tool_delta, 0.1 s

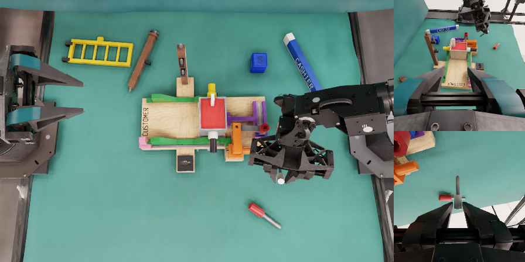R 179 582 23, 6 89 -46, 97 -16 -20, 13. L -206 425 153, 93 35 8, 9 0 -100, 40. Camera 673, 0 98 22, 100 0 0

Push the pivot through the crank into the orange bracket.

R500473468512473514487 L500500500500500500501
